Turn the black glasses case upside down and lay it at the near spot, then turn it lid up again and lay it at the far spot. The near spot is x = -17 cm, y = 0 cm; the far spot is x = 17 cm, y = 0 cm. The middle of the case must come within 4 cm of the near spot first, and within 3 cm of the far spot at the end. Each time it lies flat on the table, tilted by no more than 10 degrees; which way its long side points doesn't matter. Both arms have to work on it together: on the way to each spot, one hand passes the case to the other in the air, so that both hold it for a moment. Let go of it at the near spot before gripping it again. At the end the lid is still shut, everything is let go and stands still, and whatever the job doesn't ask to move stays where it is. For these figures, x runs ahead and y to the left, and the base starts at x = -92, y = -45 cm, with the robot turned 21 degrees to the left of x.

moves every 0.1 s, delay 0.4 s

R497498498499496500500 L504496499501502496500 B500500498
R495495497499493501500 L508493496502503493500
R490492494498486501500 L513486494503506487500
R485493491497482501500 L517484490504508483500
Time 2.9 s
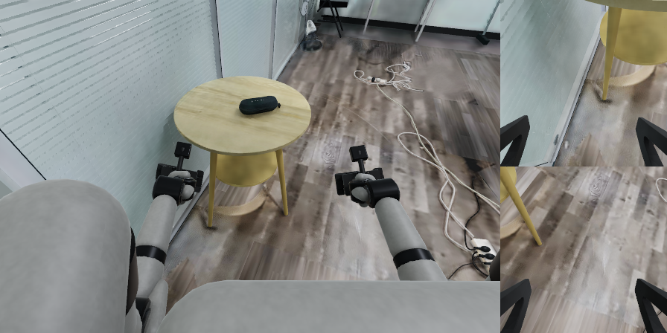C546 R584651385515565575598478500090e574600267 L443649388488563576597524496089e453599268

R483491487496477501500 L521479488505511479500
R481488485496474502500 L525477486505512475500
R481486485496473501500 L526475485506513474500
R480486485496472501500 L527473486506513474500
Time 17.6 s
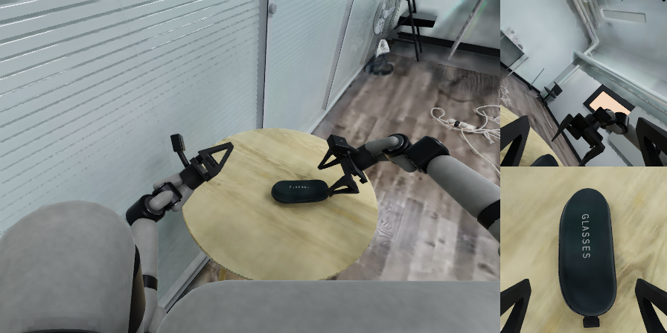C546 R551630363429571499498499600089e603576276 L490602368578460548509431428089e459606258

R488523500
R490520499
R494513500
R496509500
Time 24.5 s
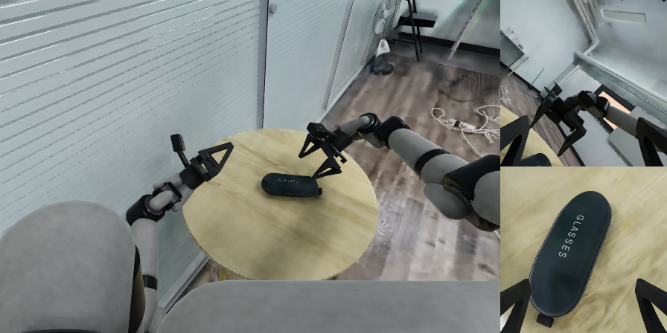C546 R542630376431570480474502596090e581565302 L490602368578460548509431428089e459606258

R501498502
R501498502
R501498502
R500499502
R499498503
R500499502
R501498503
R501499502
R501499502
R501498502
R501500498500504500500
R501502494500507500500
R506502489500513500500
R512504486499518499500
R513503484500519498500
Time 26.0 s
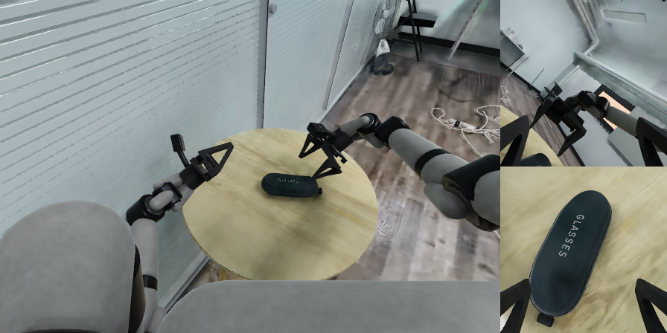C546 R541630376431570481475501597090e584565300 L490602368578460548509431428089e459606258

R512502485500519498500
R509501488500514499500
R508502490500511499500e517490487
R506502495500506499500e509492494
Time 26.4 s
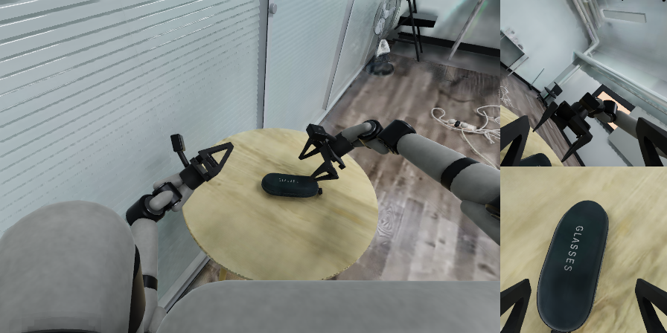C546 R541629372428570496495501600090e596565291 L490602368578460548509431428089e459606258

R504501498
R502498502
R501498502
R502498501
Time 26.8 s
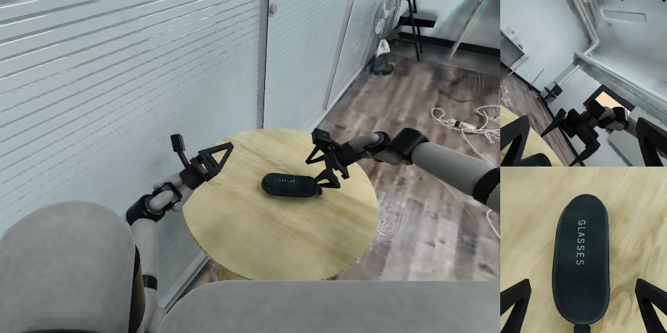C546 R542630367429570506509501600090e604563285 L490602368578460548509431428089e459606258

R502498501
R502498501
R502499501
R502499501
R502499501
R502499501
R502499501
R502499502
R502499501
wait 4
R498504501
R496509502
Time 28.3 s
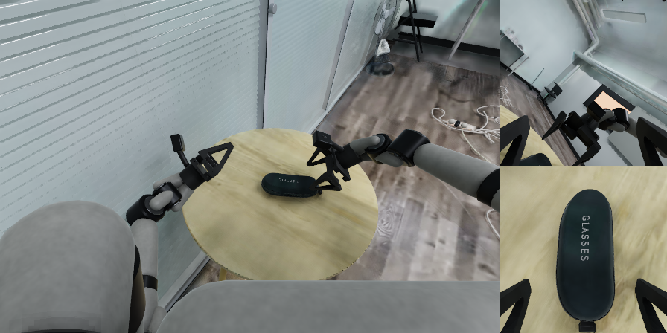C546 R543630367429571506509501600090e604562284 L490602368578460548509431428089e459606258

R491518502
R486524501
R483526500
R485525501
R488520502
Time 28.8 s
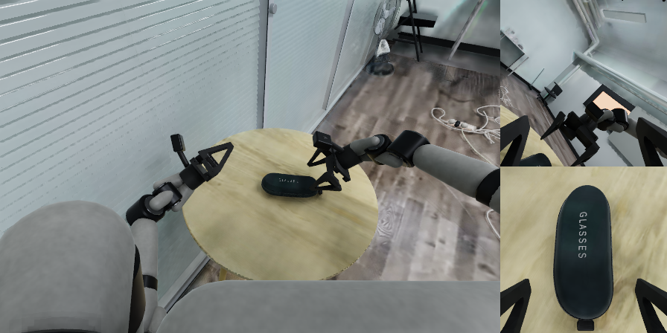C546 R542634368430571507510501599090e602564285 L490602368578460548509431428089e459606258

R489516501
R492510501
R495506501
R497503501
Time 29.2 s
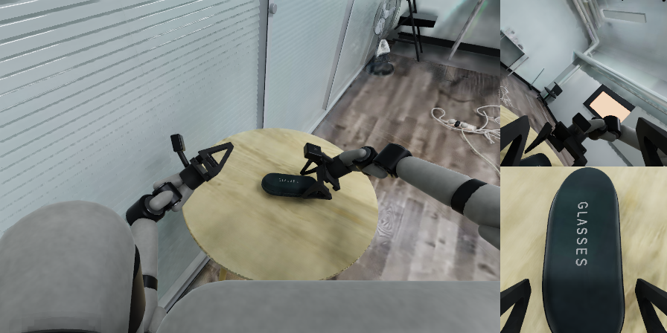C546 R539643368430571506510501599090e598569287 L490602368578460548509431428089e459606258

R498501501
R498500500501500501494
R498500500501500501494
R498500500500500501488
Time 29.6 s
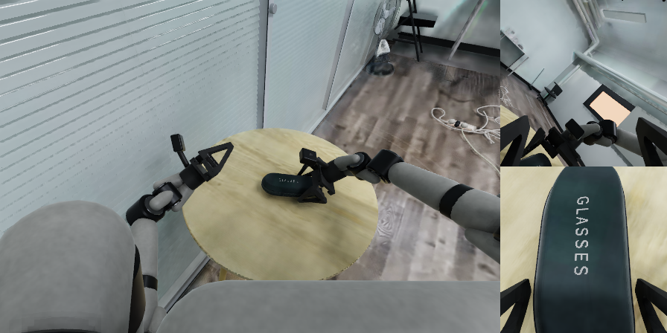C546 R537646369430571506510501599090e596571287 L490602368578460548509431428089e459606258

R498500500500500501488
R498500500500500500488
R498500500501500500488
R499500500501500500488
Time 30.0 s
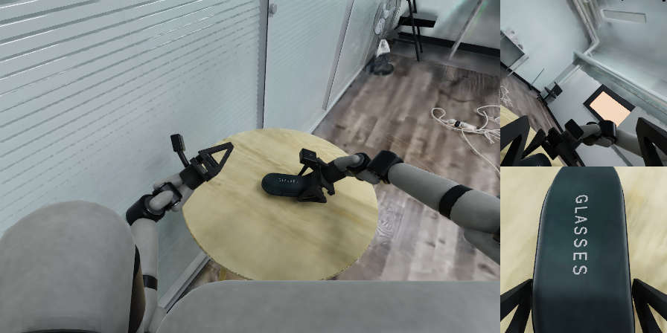C546 R537646369430571507511501599076e596571287 L490602368578460548509431428089e459606258

R498500499500499501494
R497500499500499501494
R498500499500499500494
R498500499500499500504
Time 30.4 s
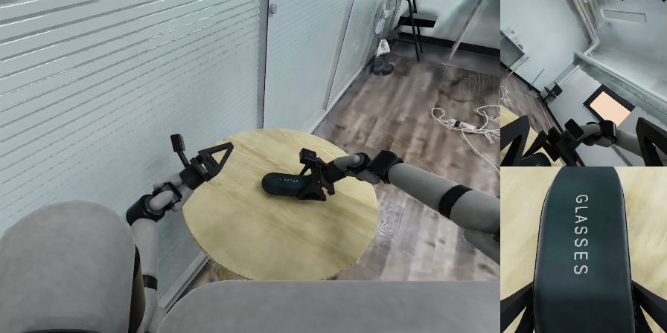C546 R537646369430571508511500599071e596571287 L490602368578460548509431428089e459606258

R497494499499500502500
R497488498499500503500
R493479498497501507500
R494476499496502509500
R491471500494503514500
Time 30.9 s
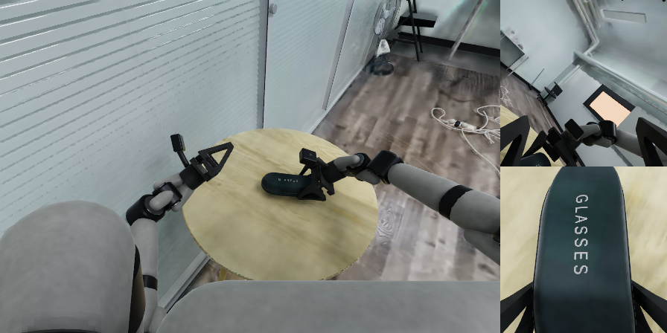C546 R537646369430571508511501599071e596571287 L490602368578460548509431428089e459606258

R488469498492504518500
R485473496489505523500
R482478495487506526500
R481481495487507527500
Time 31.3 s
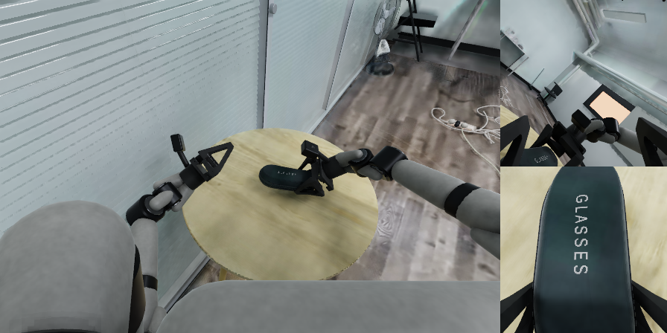C546 R534636370421561508515507599071e598571286 L490602368578460548509431428089e459606258

R477481494488506528500
R478479495488506529500
R478477497488506529500
R479478497488507529500
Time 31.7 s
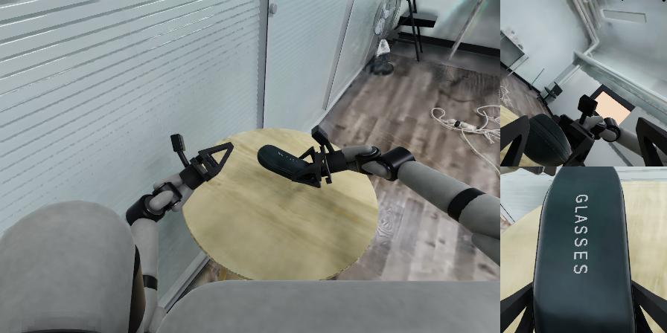C546 R529626370406533510520527594071e597575283 L490602368578460548509431428089e459606258

R479477496488507529500e483528485
R479477496488507528500
R479477497489507528500
R482480499490506524500
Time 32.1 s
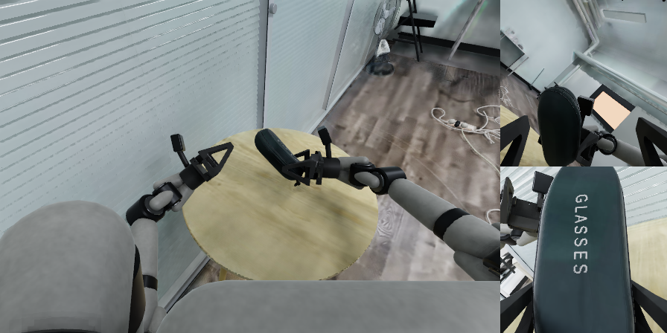C546 R522618369402498519515550585071e593583279 L490602368578460548509431428089e459606258

R485482500492506521500
R490486501494505516500
R493488501496504512500
R497493501498502507500
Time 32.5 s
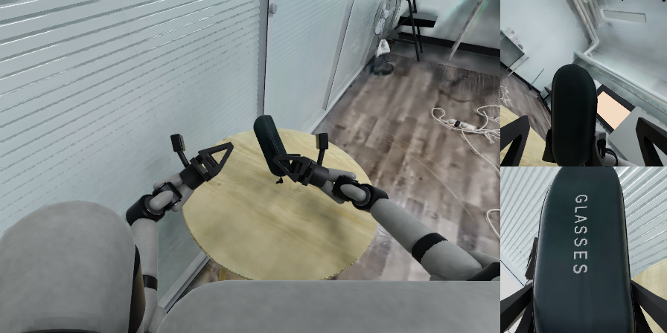C546 R514610368411467530501566575071e587592274 L490602368578460548509431428089e459606258

R499494502500501503500
R500495502
R500496502
R500496502
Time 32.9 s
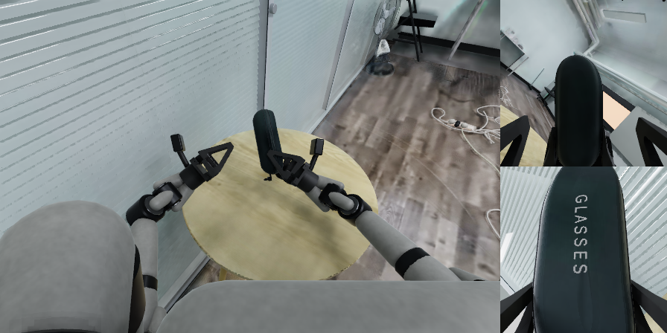C546 R511606368419456537493571570071e583596271 L490602368578460548509431428089e459606258

R500496501
R500496501
R500496502
R500496502
R500496501
R500496502
R500496502
R500497501
R500497501
R500497502
R500497502
R500497501
R500496501
R501497501
R500497501
R500497501
R500497501
R500497501
R500497501
R500497501
R500497501
R500498501
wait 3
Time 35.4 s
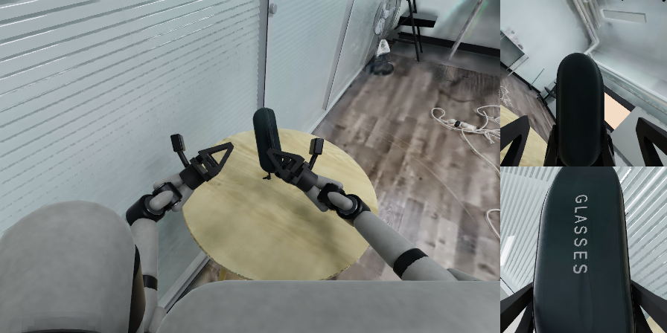C546 R511605368419455538493571570071e582597271 L490602368578460548509431428089e460606258

hold
L505499502
L511498504
L521495508499500499500
L527493512
L531492514499500499500
L532491516
L529493515
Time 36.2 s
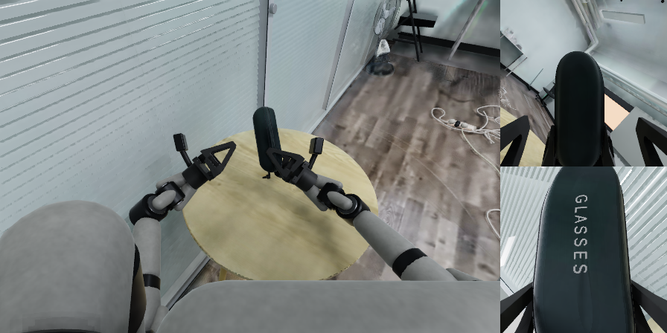C546 R511605368419455538493571571071e582597271 L494601370577459548508430429089e462606259

L527493513499499500500
L520495510
L517497507
L510499505
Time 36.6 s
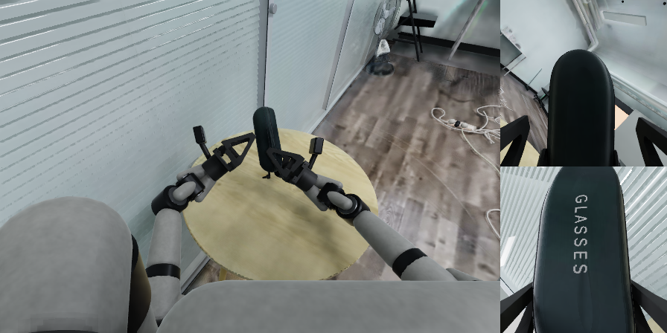C546 R511605368419455538493571571071e582597271 L507598375577459548506429430089e467606263

L507499503
L503500502500500501494
L502501501500500501494
L501501501500500501488
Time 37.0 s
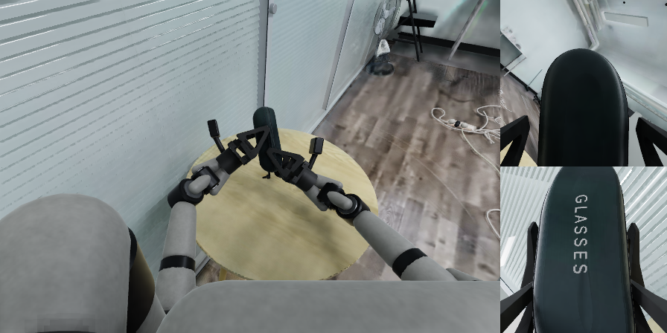C546 R511605368419455538493571571071e582597271 L513596378577459549506428430089e470606265

L501501500500500500488
L501501500500500500488
L501501500500500500488
L501501500499500500494
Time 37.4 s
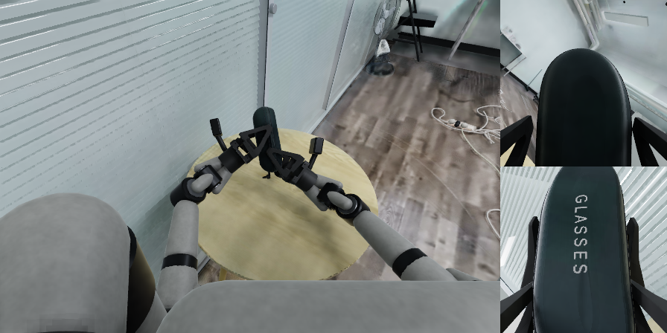C546 R511605368419455538493571571071e582597271 L514596378577459549507429430080e471606266

L501501501500500500494
L501501500500500501494
L501501500500500500504
hold
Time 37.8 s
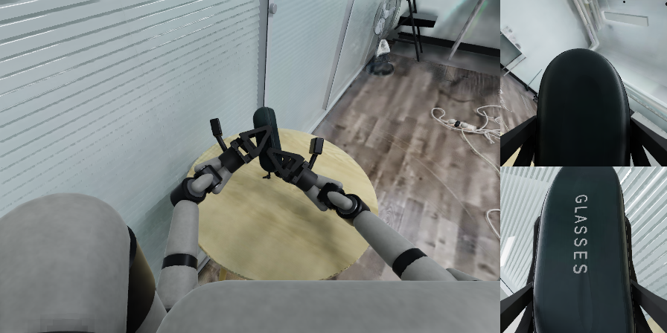C546 R511605368419455538493571570071e582597271 L514596378577459549507429430073e471606266

hold
hold
hold
R500499499500500500520
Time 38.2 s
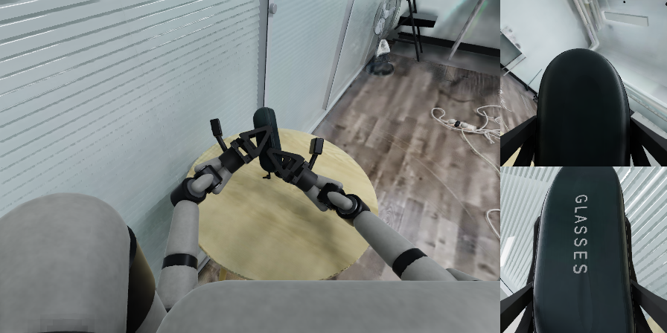C546 R511606368419455538493571570071e582597271 L514596378577459549506428430073e471606266

R500499499500500500520
R500500499500500500515
R501503500
R501503499
hold
R501502499
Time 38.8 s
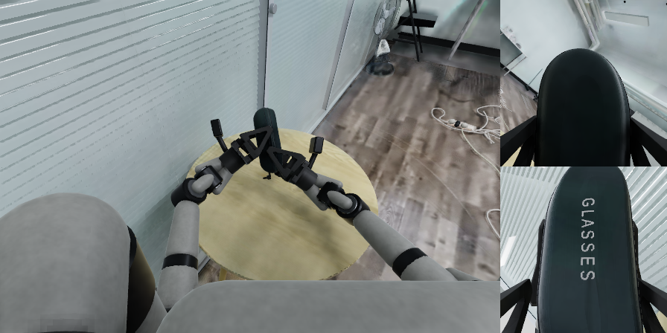C546 R511605368419454537493570571089e582597271 L514597378577459549507428431073e471606266

R508504499
R515504499
R527505500 L499503497500500505500
R535506498 L498507494500501509500
R540505498 L497513489500502516500
R540504498 L497520485499503521500
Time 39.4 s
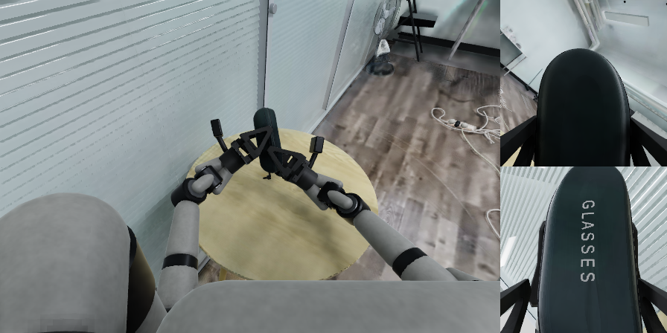C546 R513604369420454538493570571090e583596270 L514597378577459549507428431073e470606266

R533502498 L496525480499504527500
R525501498 L494528478499505530500
R512501497 L493530477499505532500
R506502498 L493531477499505533500
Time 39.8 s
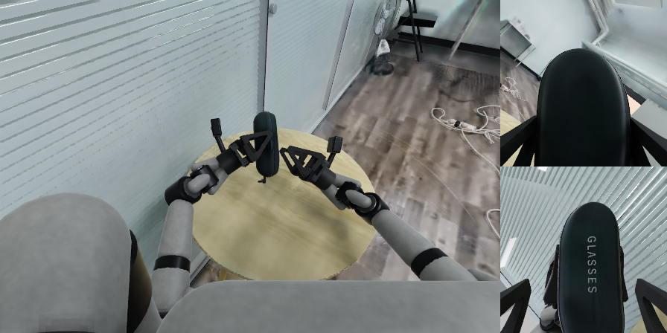C546 R527604369420454538493570571090e588594269 L513601375584475548519431430073e464605264

R502502498 L493530476499505533500
R502502498 L491530476499505533500
R502502498 L490527478500505533500
R502502498 L490527479500505533500
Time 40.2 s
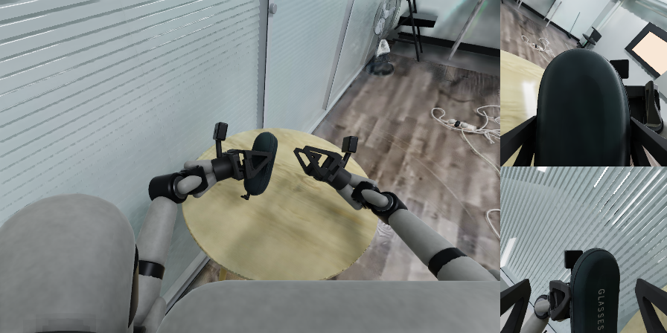C546 R533604369420454538494570571090e591593269 L511613366590514542542444428073e452603260

R502502498 L489526480500504532500
R502502498 L488526481500504532500
R501502499 L489525483501504529500
L490523487501504525500
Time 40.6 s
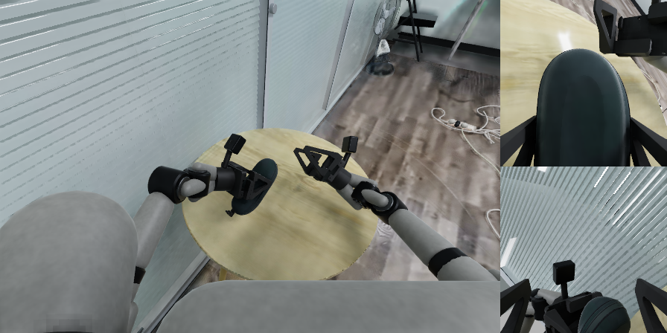C546 R533604369420454538494570571090e592593269 L509626356577553535557466425073e442597259

L491522492501502520500
L492521495501501515500
L492519499500500509500
L495514500500500505500
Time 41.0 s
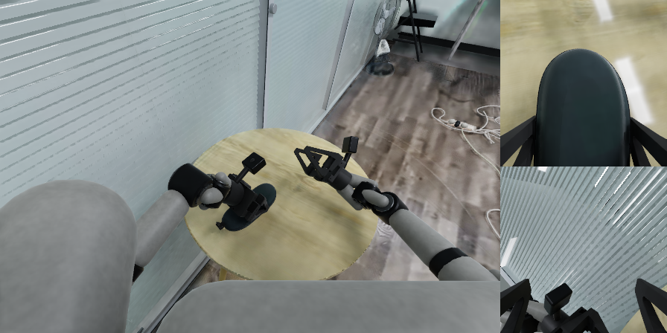C546 R533604368419454538493570571090e592592269 L506638347552580530561490421073e437592263

L496508503501499503500
L498505503
L498504501500500501517
L498504500500500501517
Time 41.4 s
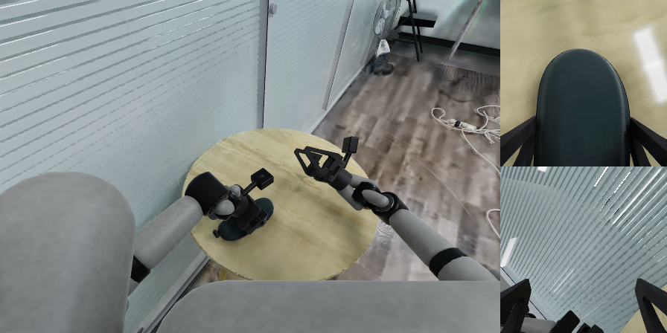C546 R533605368419454538493570571090e592592269 L504646345541586529560498420073e437591265

L498503500500500501513
L498501501
L498501501
hold
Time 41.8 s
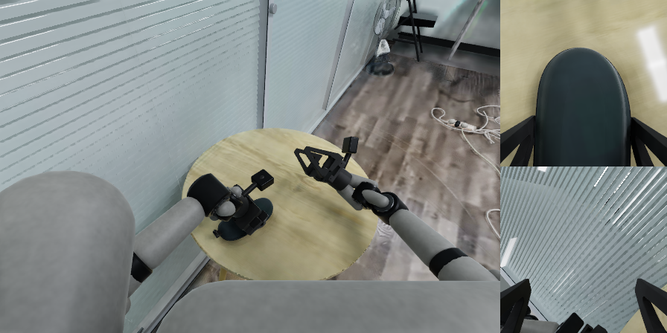C546 R533605368419454538493570571090e592592269 L505647345541586530560499420088e437591265

hold
L496494499
L494487497
L491476494
L487471493
L486475493
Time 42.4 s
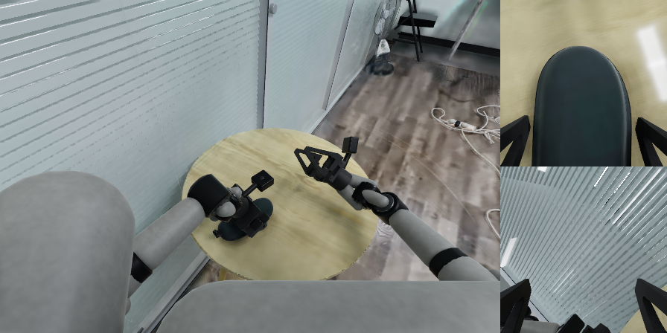C546 R533605368419454538493570571090e592592269 L504647345540586530560500420089e436590265

L488482492e485487499
L493492493e489490500
L494496499
L495497503
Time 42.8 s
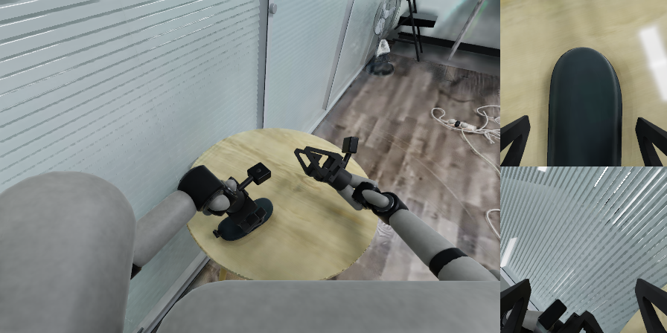C546 R533605368419454538493570571090e592592269 L501636344540586532560502420089e433588264

L497498502
L497498502
L497498502
L497498502
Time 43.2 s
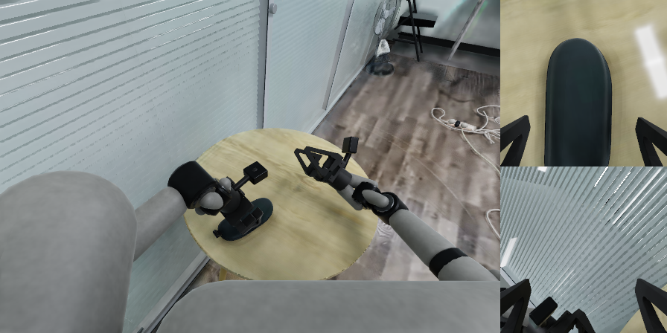C546 R533605368419454538493570571090e592592269 L500635341541586529560499420089e430586264

L497497502
L497497502
L498498501
L498499501
L498499501
L498499501
L498499501
L498499501
L498499501
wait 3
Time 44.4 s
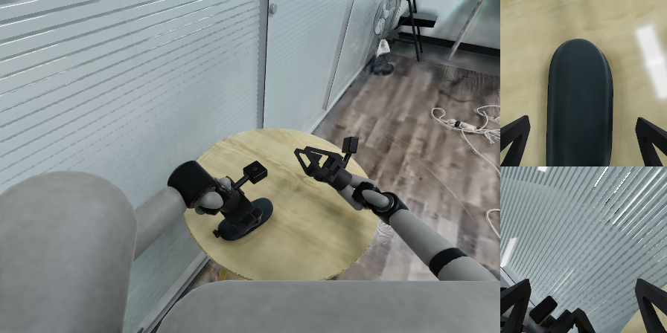C546 R533605368419454538493570571090e592592269 L500635341540587530560499420089e430586264

hold
L502505502
L505510505
L508519508
L514524508
L512523508
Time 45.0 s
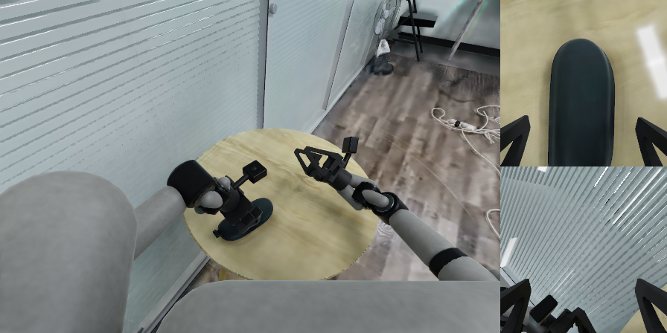C546 R533605368419454538493570571090e592592269 L499635342540587530560500420089e431586264

L511520507
L508512505
L507508502
L505504500
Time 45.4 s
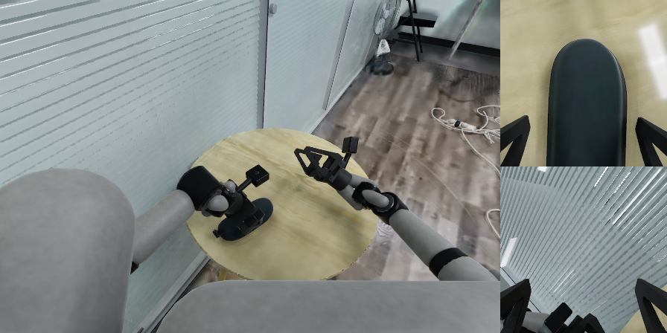C546 R533605368419454538493570571090e592592269 L502644345539587530561500421089e433588266

L504503499
L504501499500500499494
L503502499500500499494
L503501499500501500488e499497503
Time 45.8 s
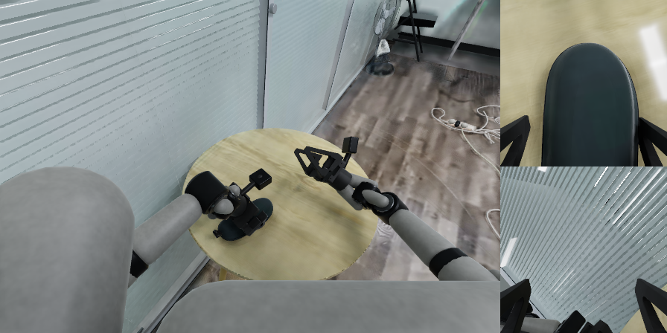C546 R533605368419454538493570571090e592592269 L503647346539587530561500421089e436589267

L503502498500501500488e498497503
L503501499500501499488
L501502499500500499488
L502502499499500499494
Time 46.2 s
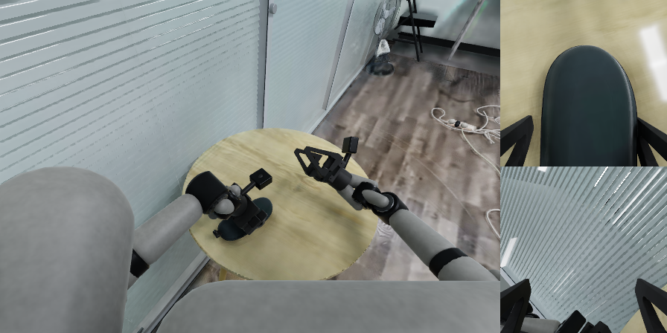C546 R533605368419454538493570571090e592592269 L503647347539587531561501421079e436589267

L502502499499501500494
L502502498499501500494
L502502499500500500504
L503495499500500498500
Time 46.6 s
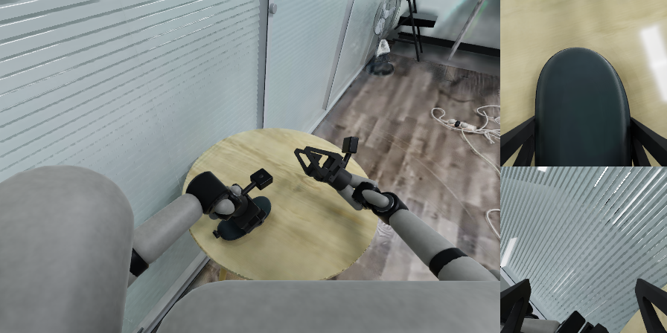C546 R533605368419454538493570571090e592592269 L504647347539586531561501421073e436588267

L503489499499500497500
L505479503499500492500
L504474506500499488500
L506468511501499482500
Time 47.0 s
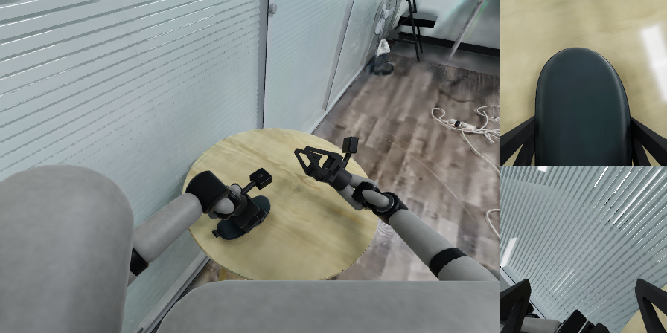C546 R533605368419454538493570571090e592592269 L503646347539586531562501421073e435588267

L510467511501499477500
L511470514500498472500
L512472516500497469500
L513473517500497467500
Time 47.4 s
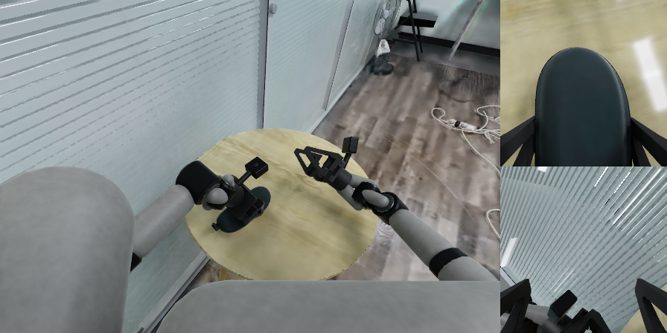C546 R533605368419454538493570571090e592592269 L504634352554577534563490423073e434589265

L511474517500497467500
L511473519500497466500
L511471520501496466500
L511470521501496466500
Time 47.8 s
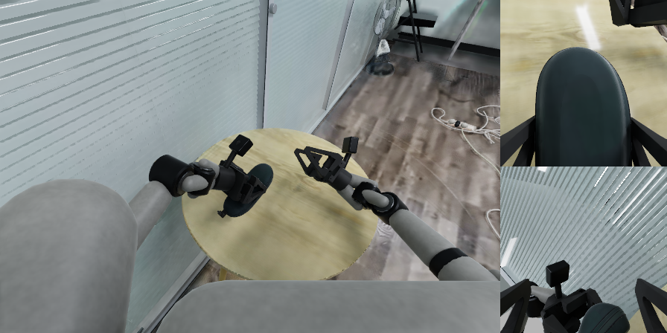C546 R533605368419454538493570571090e592592269 L507623358576553537558469425073e437593262

L510469521501496466500
L508469522501496467500
L508468521502496467500
L507471519502496470500
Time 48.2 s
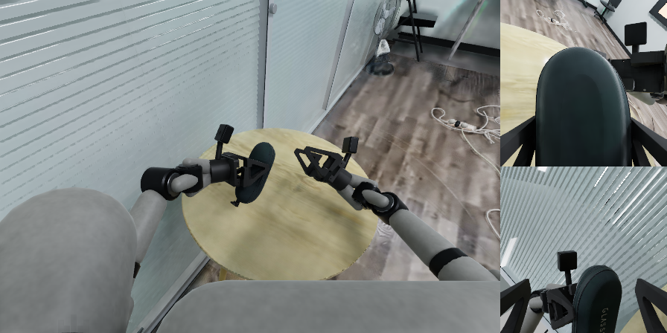C546 R533605368419454538493570571090e592592269 L510612366590515542543446427073e446599261

L505474517502497474500
L503480512502498481500
L502485509502498486500
L501488506502499492500
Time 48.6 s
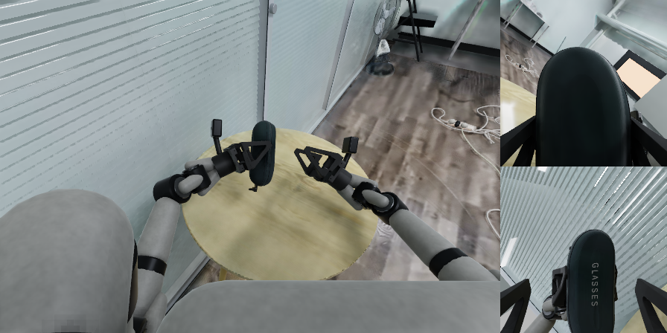C546 R533605368419454538493570571090e592592269 L513601374585477547521433429073e457603263

L500492503502499496500
L499496501
L499496500
L500497500
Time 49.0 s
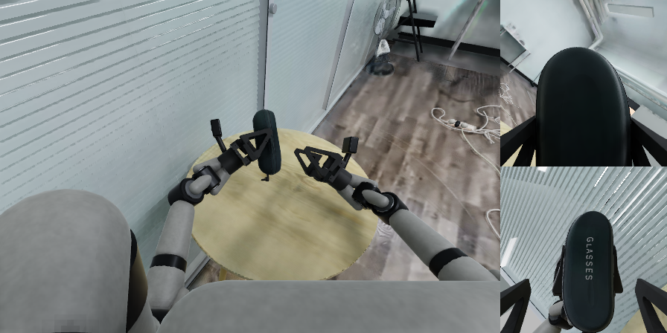C546 R533605368419454538493570571090e592592269 L514597378578461548509430429073e464605266

L500498500
L499497501
L499497501
L499497500
L500497500
L500498500
L500497501
L500497501
L499497500
L499497500
L500498500
L500498500
L499498500
L499497501
L500498501
L500498500
L500497500
L500497500
L500498500
hold
R494500500 L500498500
R487500500 L499497500
R476500501499500500500 L500497500
R465501501498500500500 L500498500
R462499501498500501500
R464498501 L500497500
R471499501499501500500 L500497500
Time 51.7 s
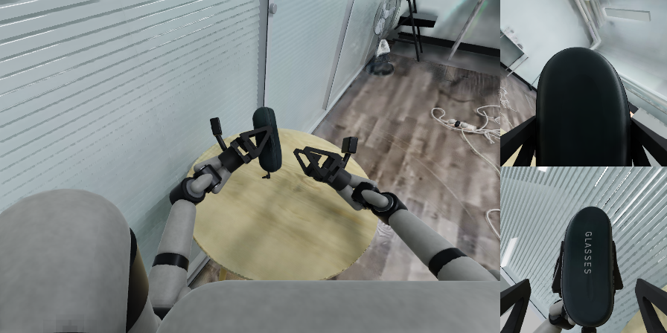C546 R531605368419455538493571570090e590593269 L514596378578460549509431429073e465605266

R476498501 L500498500
R485498501 L500498500
R489498500 L500497500
R494499500499500500494 L500497500
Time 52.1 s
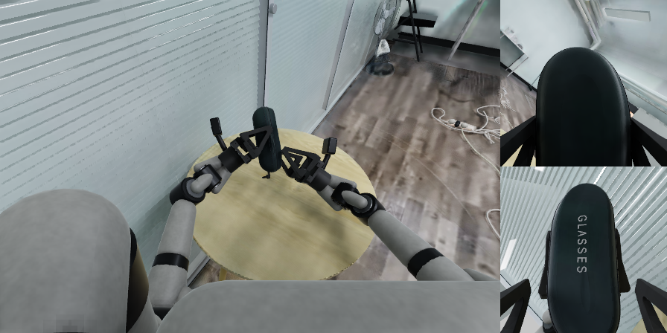C546 R517605368420455539492573568090e585595270 L514596378578460549509431429073e465605266

R496499501499500500494
R497499501500501500488
R496500501500501499488
R496500501500500499488
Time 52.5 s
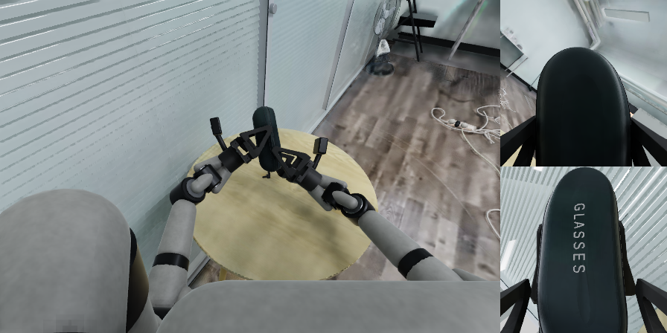C546 R514605368420455539492573568088e584596270 L514596378578460549509431428073e465605266

R497500501500500500488
R497499501500501500488
R497499501500501500494
R497499501500500500494
